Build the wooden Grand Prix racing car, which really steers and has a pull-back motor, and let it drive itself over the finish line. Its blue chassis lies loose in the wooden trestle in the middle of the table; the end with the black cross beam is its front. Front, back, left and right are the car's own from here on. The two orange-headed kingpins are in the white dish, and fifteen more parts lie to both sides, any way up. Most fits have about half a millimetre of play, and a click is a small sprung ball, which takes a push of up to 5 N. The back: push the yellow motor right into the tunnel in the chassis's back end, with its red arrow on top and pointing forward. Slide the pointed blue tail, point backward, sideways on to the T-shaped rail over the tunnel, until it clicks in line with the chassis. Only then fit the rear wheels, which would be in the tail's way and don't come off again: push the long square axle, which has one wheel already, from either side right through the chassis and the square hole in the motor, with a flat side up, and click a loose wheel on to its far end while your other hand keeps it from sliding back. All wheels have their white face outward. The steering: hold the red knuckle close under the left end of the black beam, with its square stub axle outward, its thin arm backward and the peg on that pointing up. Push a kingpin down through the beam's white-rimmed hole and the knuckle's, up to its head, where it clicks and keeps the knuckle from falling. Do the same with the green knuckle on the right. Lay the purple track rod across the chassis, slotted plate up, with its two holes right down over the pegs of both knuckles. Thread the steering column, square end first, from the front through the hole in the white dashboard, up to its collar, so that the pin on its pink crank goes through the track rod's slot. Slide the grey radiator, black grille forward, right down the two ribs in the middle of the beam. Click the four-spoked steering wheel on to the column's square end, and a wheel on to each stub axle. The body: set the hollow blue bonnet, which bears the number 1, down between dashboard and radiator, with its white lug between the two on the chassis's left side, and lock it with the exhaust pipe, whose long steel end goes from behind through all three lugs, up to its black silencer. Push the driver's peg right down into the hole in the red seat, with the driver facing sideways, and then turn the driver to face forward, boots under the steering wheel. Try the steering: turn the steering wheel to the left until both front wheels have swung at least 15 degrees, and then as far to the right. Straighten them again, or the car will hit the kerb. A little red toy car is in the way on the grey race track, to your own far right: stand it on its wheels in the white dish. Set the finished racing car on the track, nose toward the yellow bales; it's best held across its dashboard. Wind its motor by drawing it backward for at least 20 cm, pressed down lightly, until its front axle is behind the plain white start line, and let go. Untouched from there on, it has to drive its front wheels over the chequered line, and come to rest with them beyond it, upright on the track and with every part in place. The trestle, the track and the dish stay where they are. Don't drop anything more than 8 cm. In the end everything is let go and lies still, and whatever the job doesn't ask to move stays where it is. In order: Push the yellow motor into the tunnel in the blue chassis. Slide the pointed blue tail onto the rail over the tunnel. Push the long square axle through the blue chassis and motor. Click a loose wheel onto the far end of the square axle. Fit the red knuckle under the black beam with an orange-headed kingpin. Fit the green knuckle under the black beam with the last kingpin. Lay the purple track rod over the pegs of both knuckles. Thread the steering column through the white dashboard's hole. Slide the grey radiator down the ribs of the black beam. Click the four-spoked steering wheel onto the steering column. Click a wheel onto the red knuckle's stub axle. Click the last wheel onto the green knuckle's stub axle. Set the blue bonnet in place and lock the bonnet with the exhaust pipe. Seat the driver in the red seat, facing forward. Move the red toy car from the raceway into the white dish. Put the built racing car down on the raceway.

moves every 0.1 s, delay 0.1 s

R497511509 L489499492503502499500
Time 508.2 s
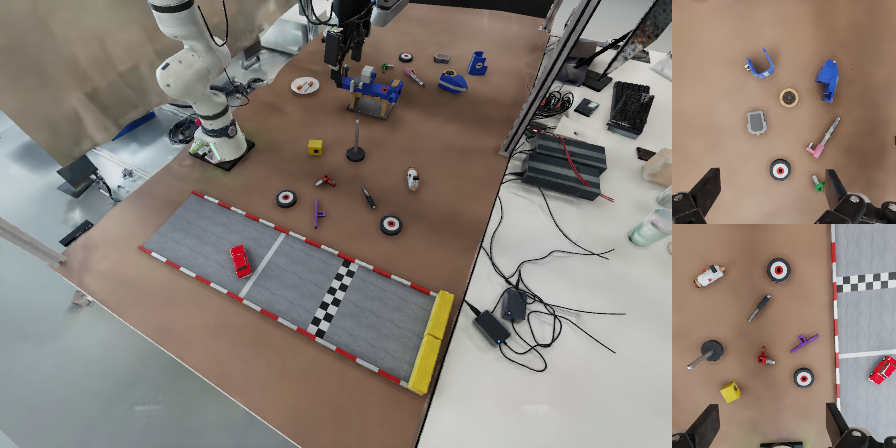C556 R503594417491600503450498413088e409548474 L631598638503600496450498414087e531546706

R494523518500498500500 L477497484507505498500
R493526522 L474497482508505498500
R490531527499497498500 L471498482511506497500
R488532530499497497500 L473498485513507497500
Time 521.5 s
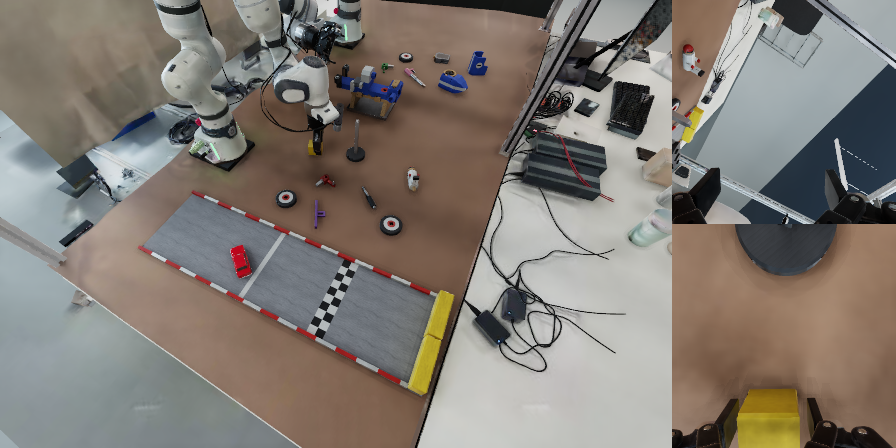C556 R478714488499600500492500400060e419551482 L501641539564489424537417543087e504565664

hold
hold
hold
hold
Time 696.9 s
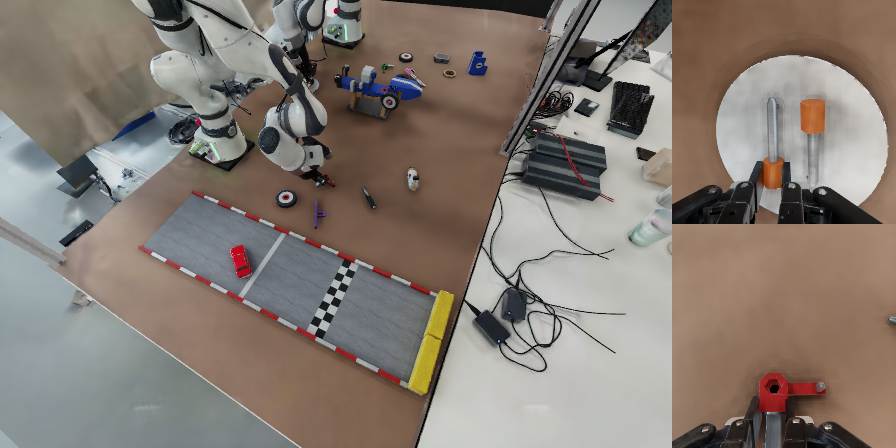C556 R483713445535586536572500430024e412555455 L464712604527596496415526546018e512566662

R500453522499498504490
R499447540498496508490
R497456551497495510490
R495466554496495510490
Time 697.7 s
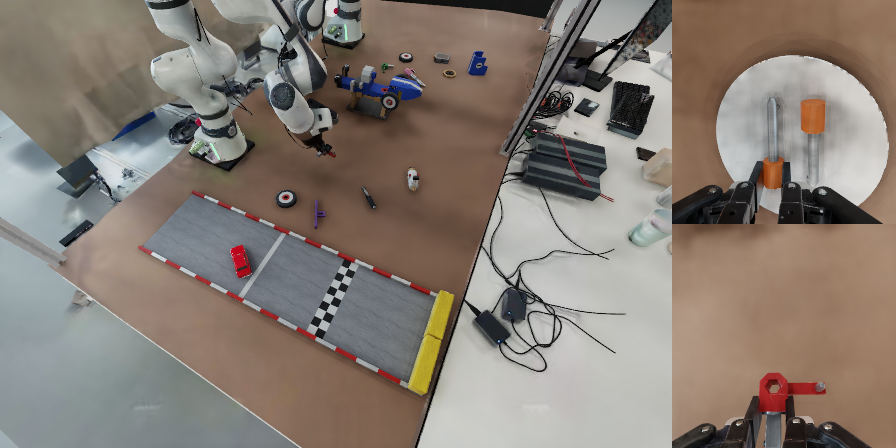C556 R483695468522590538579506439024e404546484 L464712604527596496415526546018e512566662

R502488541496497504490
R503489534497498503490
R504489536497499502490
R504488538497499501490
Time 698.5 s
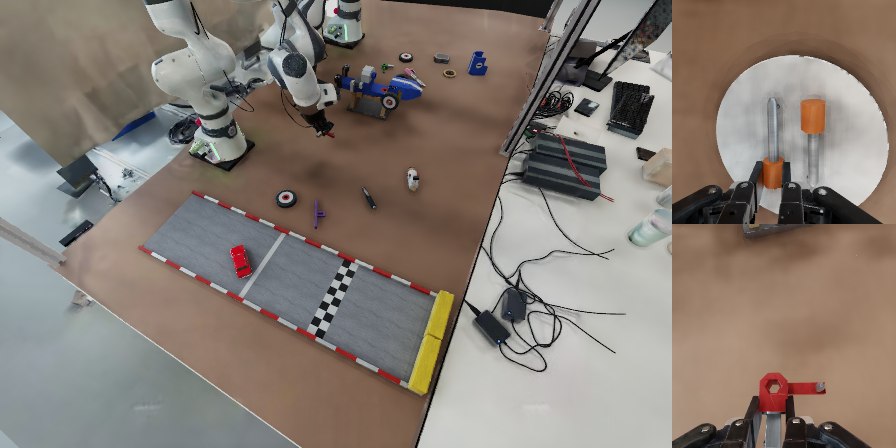C556 R482691489515593535584507446024e397546499 L464712604527596496415526546018e512566662

R507490547498499498490
R507491538
R507491539499500497490
R509491540499500496490
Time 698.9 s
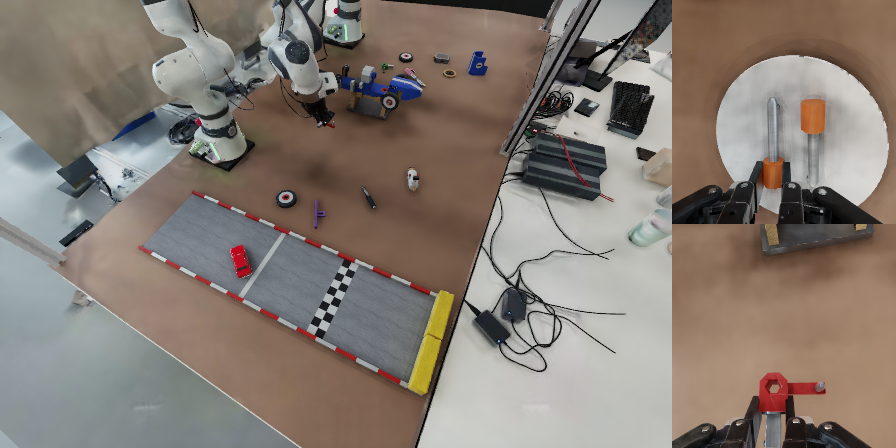C556 R482689501514593535586506449024e393547504 L464712604527596496415526546018e512566662

R509492546500499495490
R509493537499500496490
R511494538500500495490
R513494540500500495490
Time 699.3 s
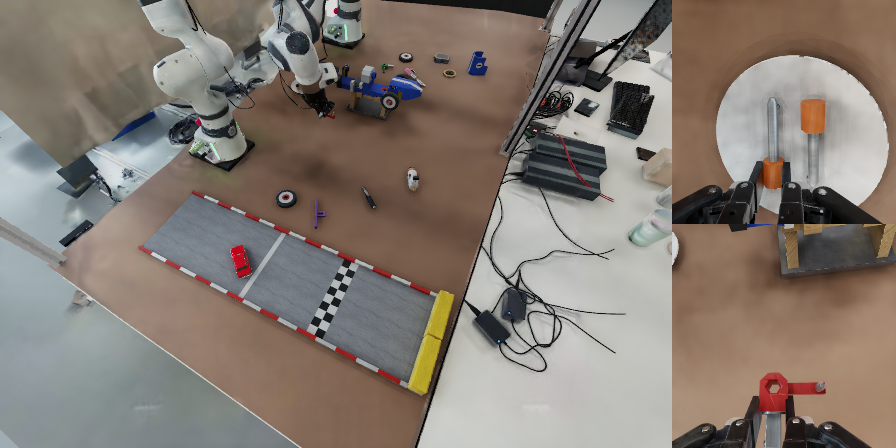C556 R482688513514592536588505452024e389547507 L464712604527596496415526546018e512566662

R514494547501499494490
R514494539501500495490
R516495543503500495490
R518496546504500494490
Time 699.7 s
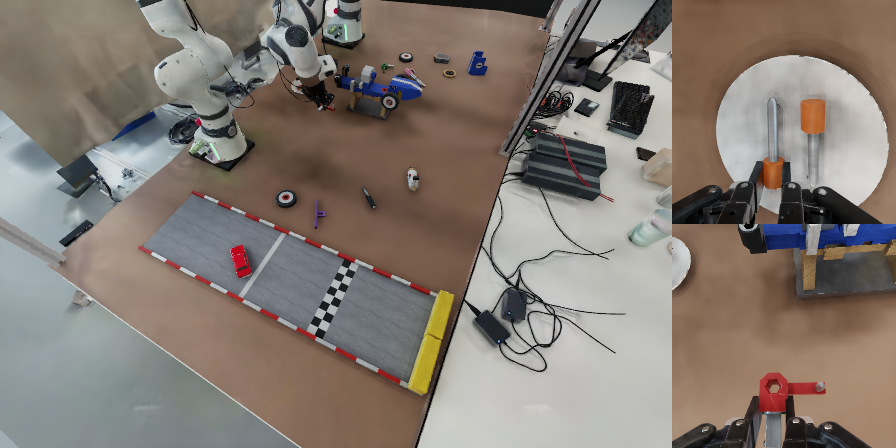C556 R482688524516591537590502455024e388547508 L464712604527596496415526546018e512566662

R520497552506499494490
R518498544505499495490
R518500543506499496490
R519501540506499496490
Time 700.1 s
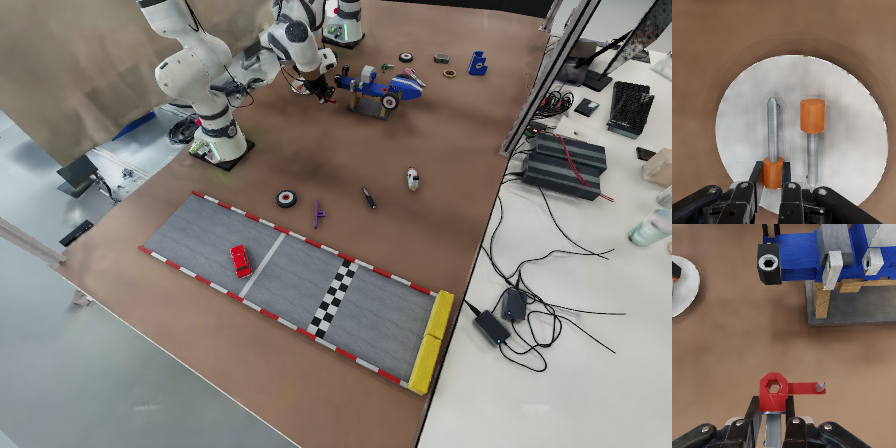C556 R484687535518590540591501458024e391547506 L464712605527596496415525546018e512566662

R520502540506499496490
R519502538505500497490
R518502534505500498490
R517503529504501498490
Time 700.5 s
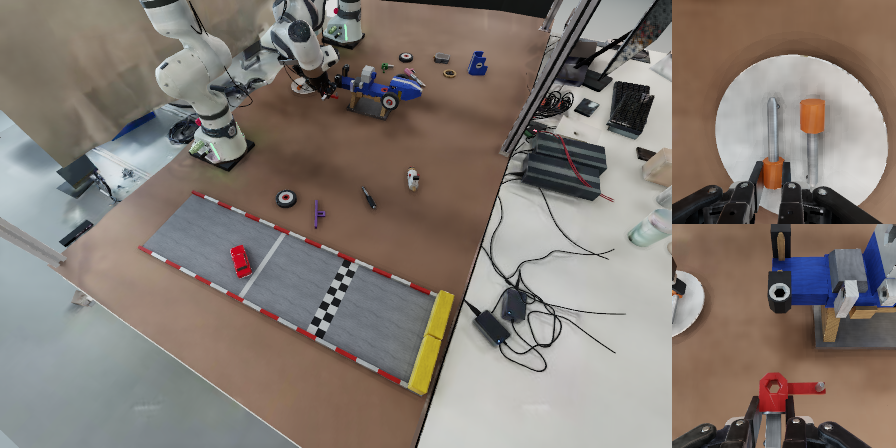C556 R486689543519588544592500460024e397547502 L464712605527596496415525546018e512566662

R517503524503502498490
R516503521502502498490
R515502520502502498490
R515502519
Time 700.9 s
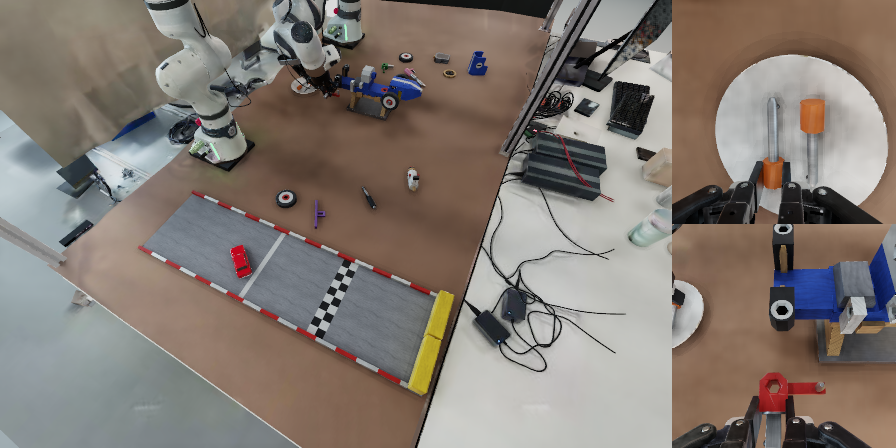C556 R487690547519587545592500460024e404547497 L464712605527596496415525546018e512566662

R515502518
R514501516
R513501514
R512500511
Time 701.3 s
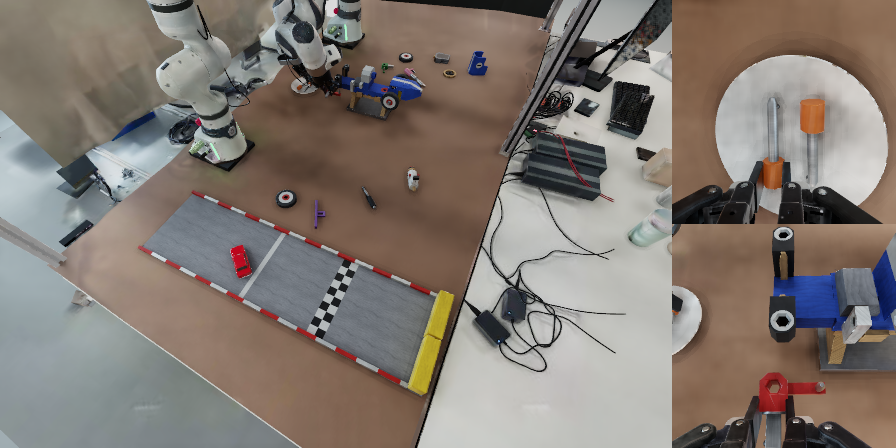C556 R488691550519587545592501460024e408548495 L464712605527596496415525546018e512566662

R511499509
R511498508
R511498507
R511498507
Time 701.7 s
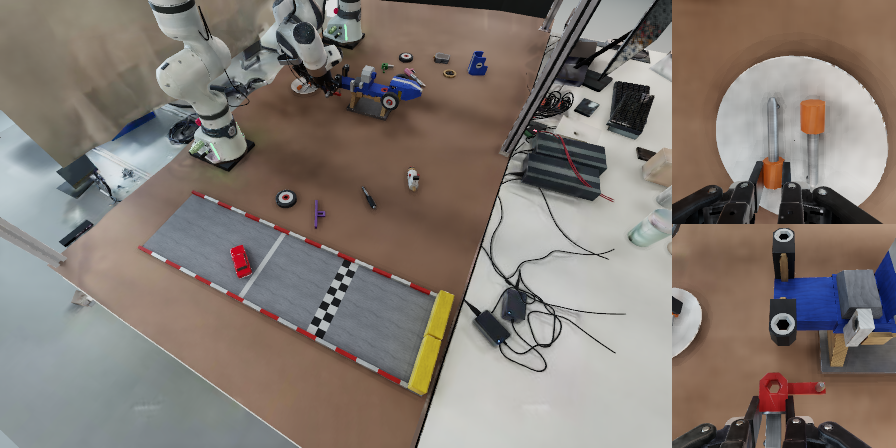C556 R489691550520587545592501460024e410548494 L464712604527596496415525546018e512566662

R509498507
R506499505
R503500502
hold
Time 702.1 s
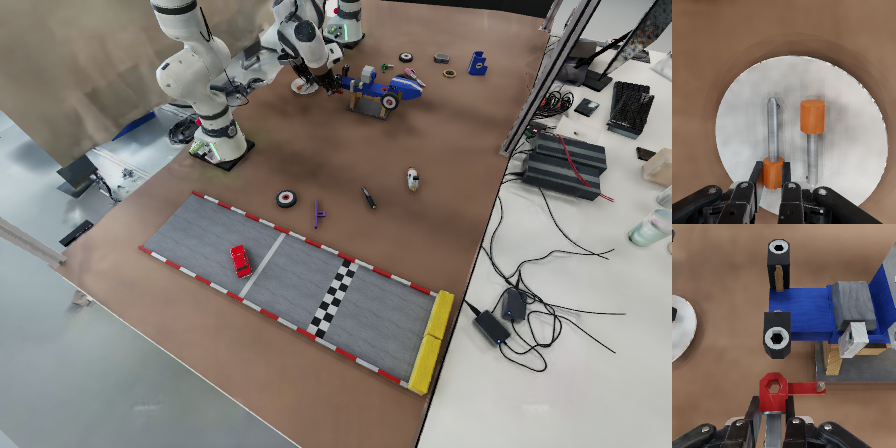C556 R491690553521586546591499459024e412549493 L464712604527596496415525546018e512566662

hold
hold
hold
hold
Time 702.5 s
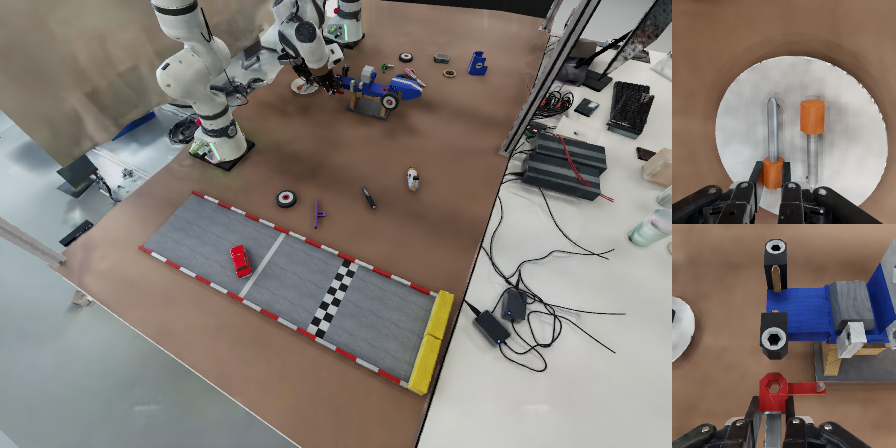C556 R491691552521586546591500459024e413549492 L464712604527596496415525546018e512566662

hold
R500499500
R502499501
R502499502
R503499504500502501490
R504499507
R505499509
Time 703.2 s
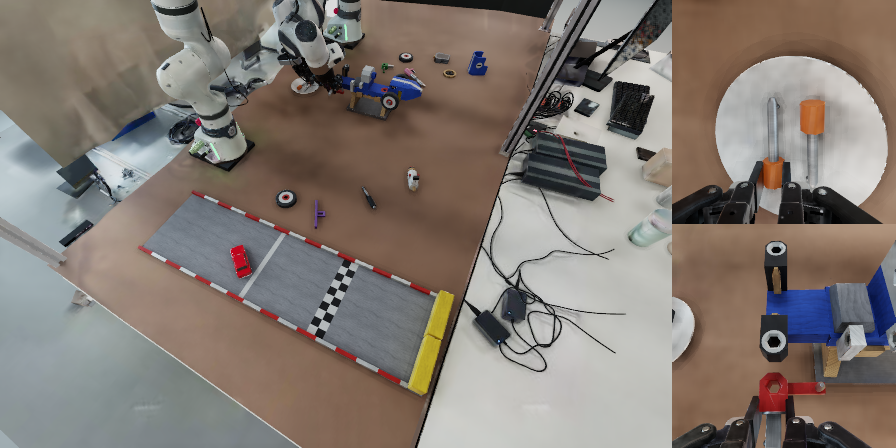C556 R492690553521587545591499459024e413549493 L464712604527596496415525546018e512566662

R505500511
R505501512
R504502509
R504503509
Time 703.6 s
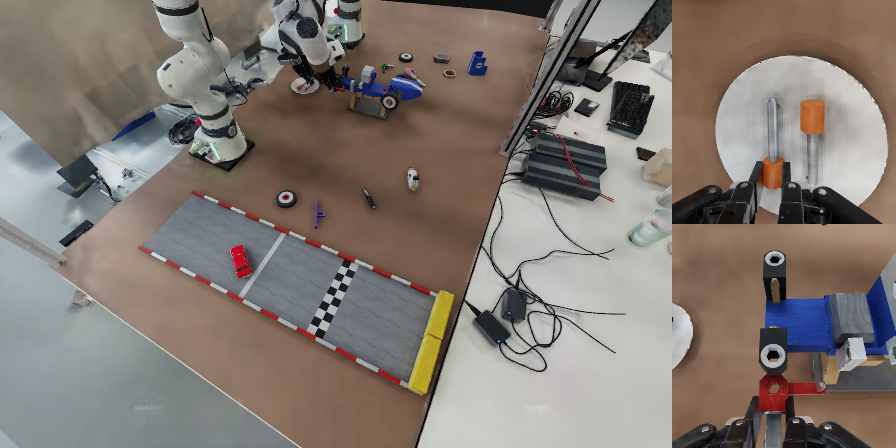C556 R493690556521587545591499459024e415550493 L464712604527596496415525546018e512566662

R505503509
R504503508
R504502507
R503501506
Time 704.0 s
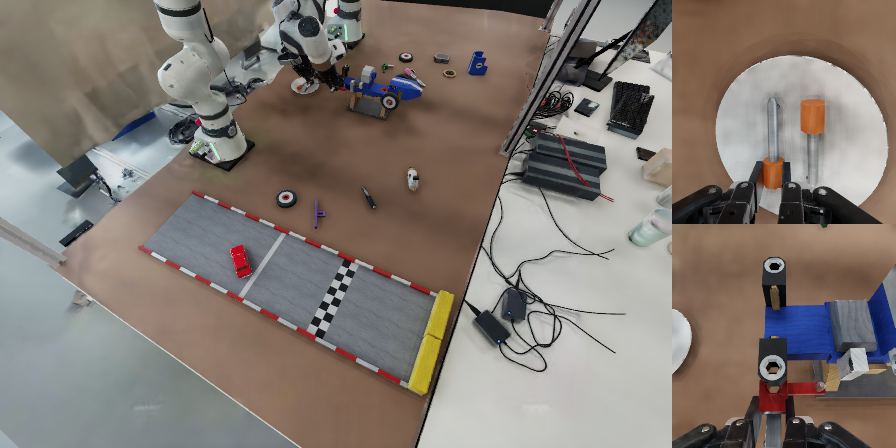C556 R494690558521587545591499458024e416550492 L464712604527596496415525546018e512566662

R503500506
R502499506
R502500505
R501501503
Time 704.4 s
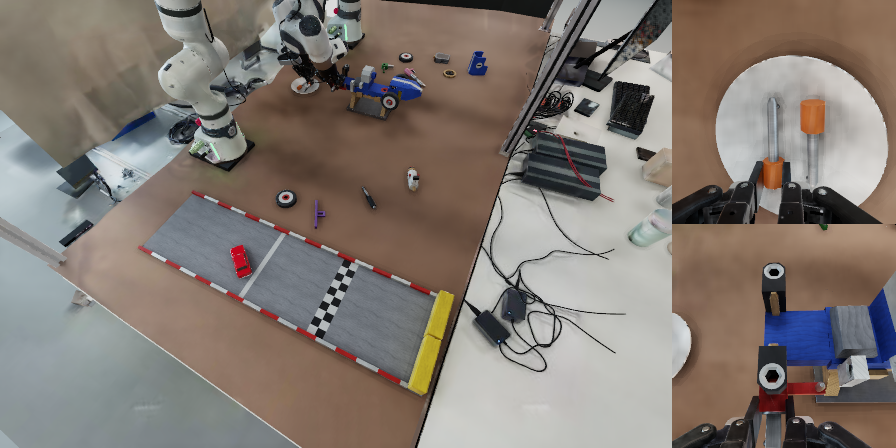C556 R494689559521587545591500458024e417550492 L464712604527596496415525546018e512566662

R501501502
hold
R501501501
hold
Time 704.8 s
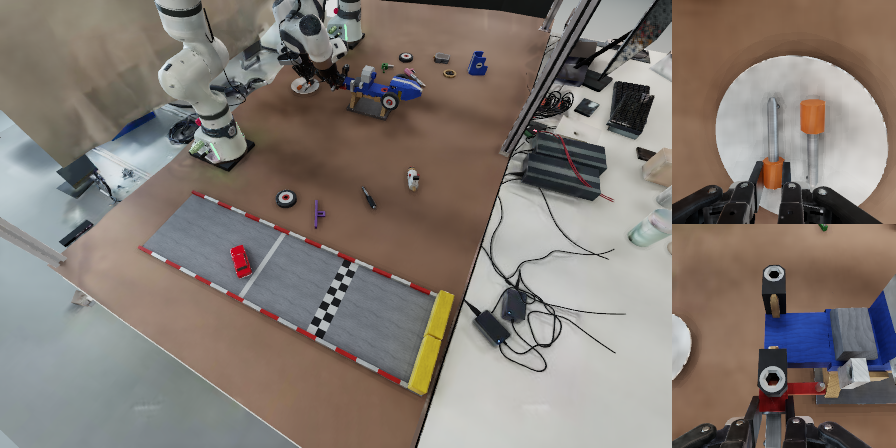C556 R494689559521587545591500458024e417551492 L464712604527596496415525546018e512566662

hold
hold
hold
hold
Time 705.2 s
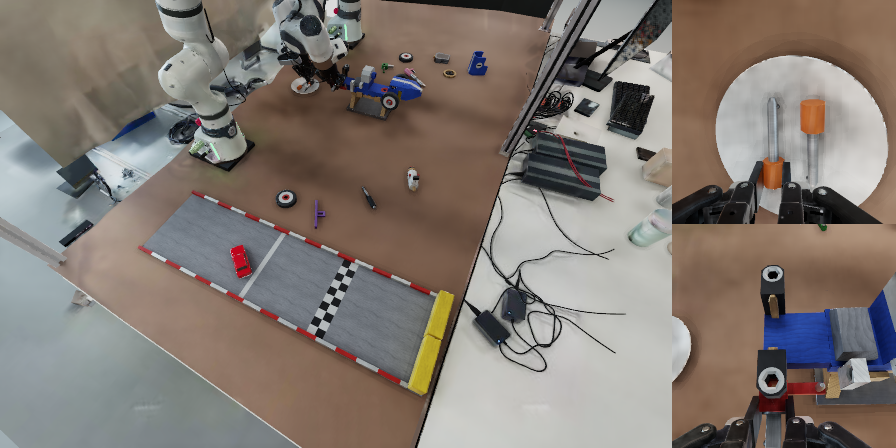C556 R495690559521587546591501458024e418551492 L464712604527596496415525546018e512566662

hold
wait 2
R500500500498499500490 L502485503500500499490
R501499501497499500490 L504471507500501498490
L505469506
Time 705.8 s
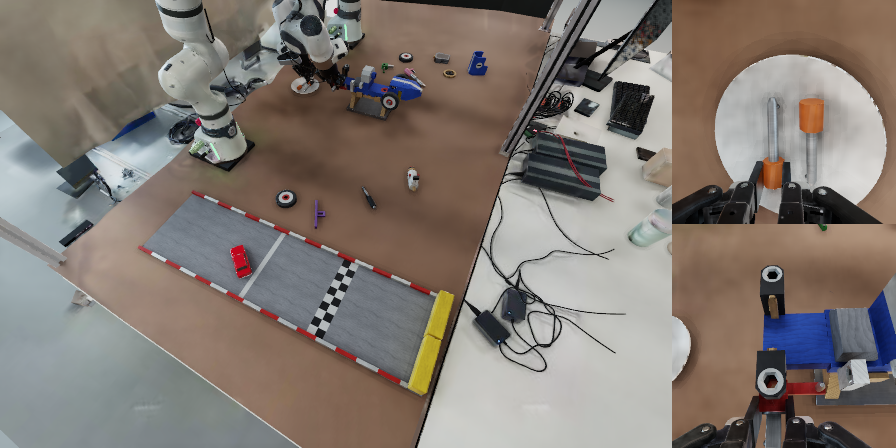C556 R495690559520587545591500458024e418551492 L463711605527596498414525545018e512565663

L514461511500507493490
R499499499 L521458518501511489490
R499499498 L523463521501512488490
R499499498 L525461522501514485490
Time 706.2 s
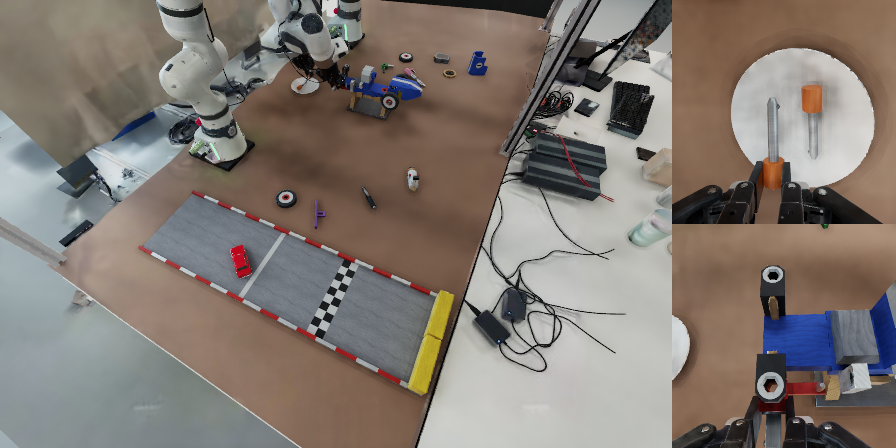C556 R495690560520588544591500458024e418551493 L465701608533595498419529550018e511560669

R499498498 L528460521502516483490
R498498498 L530458518503518480490
R498499498 L530456516503519479490
R497500499 L530455512503520479490
